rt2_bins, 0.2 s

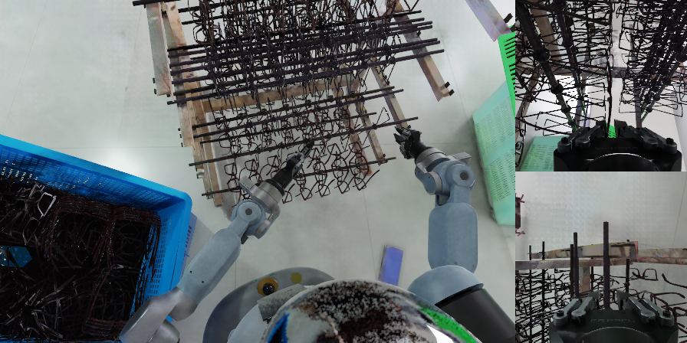R 435 -571 493, 79 -19 -59, -58 8 -81, 25. L 463 -265 550, 50 -87 -3, 5 -1 100, 13. Camera 122 37 1389, 35 -13 -93, -35 -94 0

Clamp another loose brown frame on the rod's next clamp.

0 128 128 128 128 128 128 190 126 134 128 128 127 128 223
